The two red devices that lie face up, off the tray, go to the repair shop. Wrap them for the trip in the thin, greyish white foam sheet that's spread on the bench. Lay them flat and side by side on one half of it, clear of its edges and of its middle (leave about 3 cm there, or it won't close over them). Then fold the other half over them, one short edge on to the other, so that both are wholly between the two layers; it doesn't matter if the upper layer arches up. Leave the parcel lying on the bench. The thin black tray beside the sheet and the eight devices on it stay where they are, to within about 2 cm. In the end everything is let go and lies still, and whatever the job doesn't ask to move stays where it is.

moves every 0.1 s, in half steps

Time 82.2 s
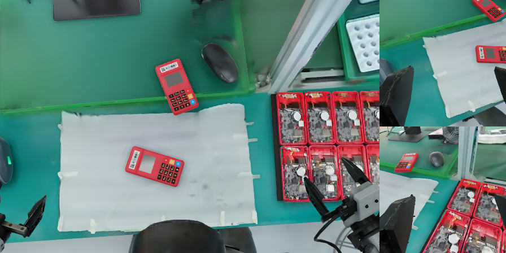C577 R564694271454526585589507545080e555701205 L427677259524561575596495473080e424671195

R491502507
R481504514496500498500
R474506518494500496500
R470508518494500496500e503494492
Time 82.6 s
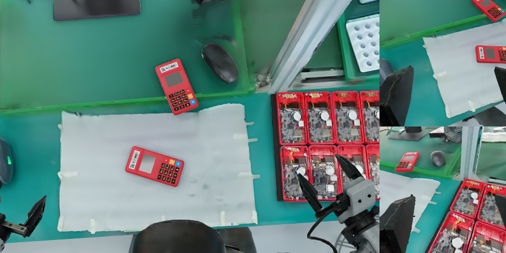C577 R561695273455528585589507545080e555701205 L427677259524561575596495473080e424671195

R472506520496502496500e505494492
R468504519496498498500
R468504521496498496500
R473504516
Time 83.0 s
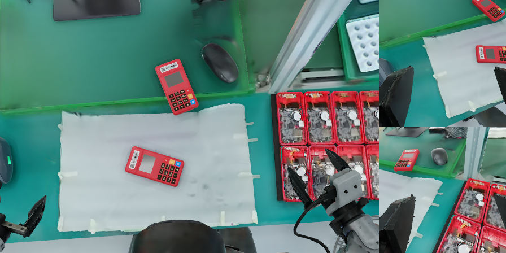C577 R556696276455532584589507545080e555701205 L427677259524561575596495473080e424671195

R475504516496500496500
R475506516494502496500
R472506520494500496500
R472508520494500496500
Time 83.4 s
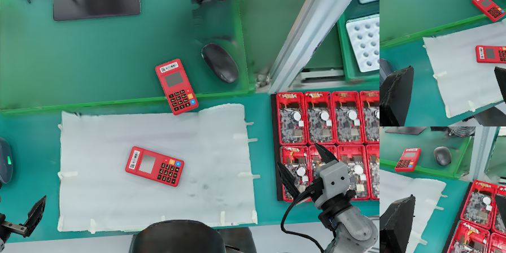C577 R551697280456534583589507544080e555702207 L427677259524561575596495473080e424671195

R472508520494500496500e511498511
R472508518494500496500e511498511
R468506517
R473504516496500498500
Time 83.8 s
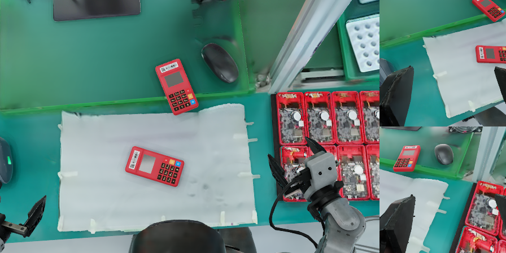C577 R548699283458538582590507543080e557702210 L427677259524561575596495473080e424671195

R475506516
R469504515496498496500
R464502517
R460500517498496496500
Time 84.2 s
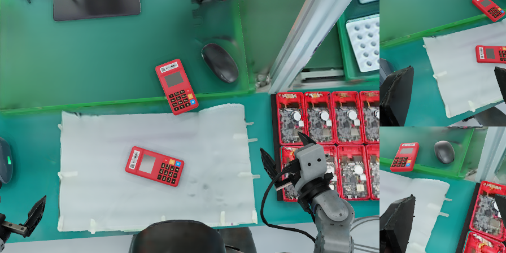C577 R544700286460541582591507541080e560701212 L427677259524561575596495473080e424671195

R462500517498496498500
R462502517496496496500
R465504515496498496500
R469504509497498494500
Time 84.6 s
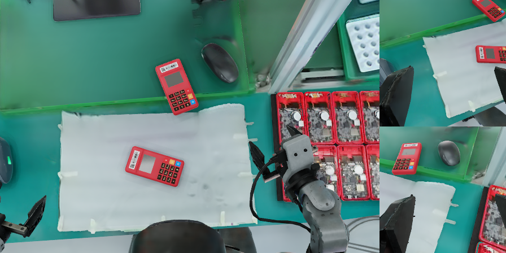C577 R539701290460544581591507541080e561701219 L427677259524561575596495473080e424671195

R471502512497498494500
R469502513498498494500
R469504515498498496500e501500534
R469506513496498496500e501498532
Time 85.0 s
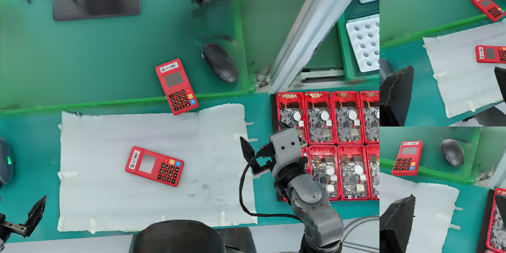C577 R534702292462547580591505541080e560702225 L427677259524561575596495473080e424671195

R466504517
R468506519494498498500
R470510518492500497500
R475510514494500498500e493500532
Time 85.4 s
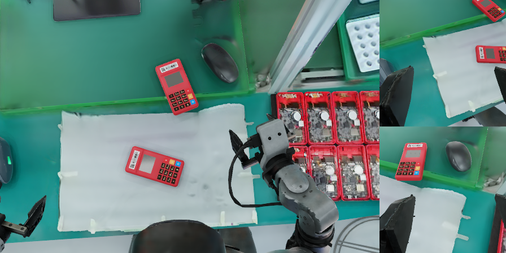C577 R529703296462549579591504541080e558703233 L427677259524561575596495473080e424671195

R477512512494500498500e498496522
R473506516496498498500
R468502519496498500500
R468506517494498498500
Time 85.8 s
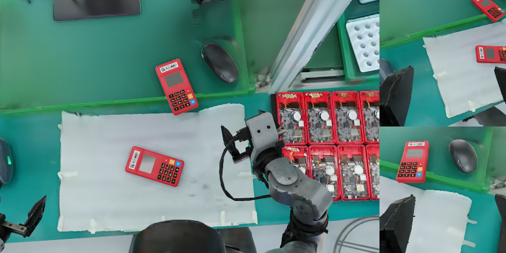C577 R525704299463552577591504540080e556703237 L427677259524561575596495473080e424671195

R470508518494500496500e490494529
R468508517494500496500e494492528
R466504519
R470502518
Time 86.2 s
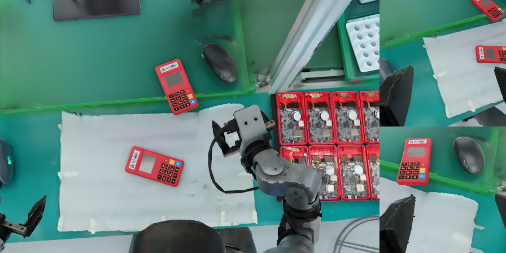C577 R520706301465556575591504540080e554702242 L427677259524561575596495473080e424671195

R472502518498498500500
R474500522498500498500
R470500522496500498500e497486532
R470504520496500496500e506482529
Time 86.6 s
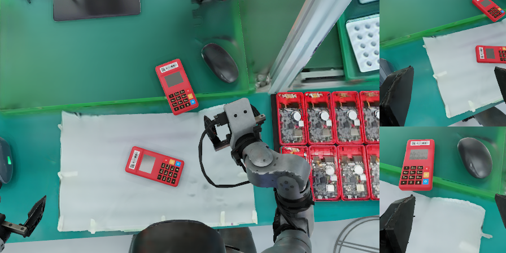C577 R517707304466558574592503539080e552702245 L427677259524561575596495473080e424671195

R466502519496500498500
R464500521
R468500521498500500500
R474498520498500498500e502482526
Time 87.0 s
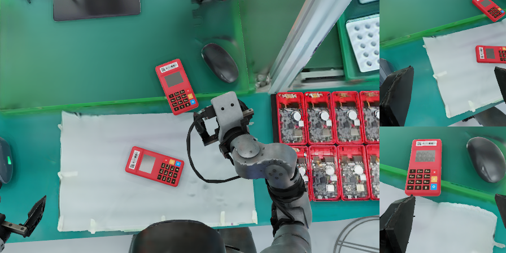C577 R511709307467561572592503539080e550700250 L427677259524561575596495473080e424671195

R474496522e504478528
R470498520498500500500
R466498521498500500500
R468496523498500498500
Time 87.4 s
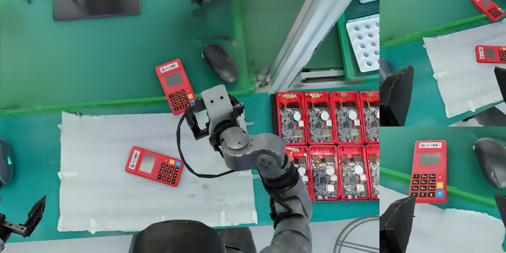C577 R507710310468564570592503540080e549697254 L427677259524561575596495473080e424671195

R470496526498500498500
R472496526498502498500
R472496526
R476494522500502498500e486482523
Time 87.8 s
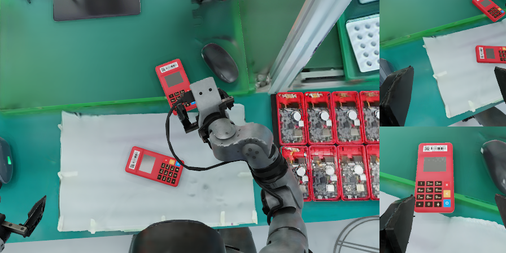C577 R503712313469566568592503539080e545696257 L427677259524561575596495473080e424671195

R478492520e488482523
R474492518500500500500
R476490518
R476488518502500500500
